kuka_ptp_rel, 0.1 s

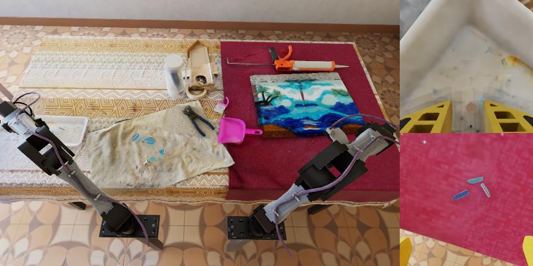R joints -56 109 89 -67 -14 -77, 238 -514 118, 23 9 -97, 35 -94 0, 93. L joints 52 148 128 -45 6 12, 382 685 18, 33 26 -91, 62 -79 0, 22. Camera -148 -16 955, 50 0 -87, 1 -100 1

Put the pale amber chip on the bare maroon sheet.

L: PTP_REL {A1 0.03, A2 -0.07, A3 -0.09, A4 0.01, A5 0.01, A6 0.03}
L: GRIP(22.0)
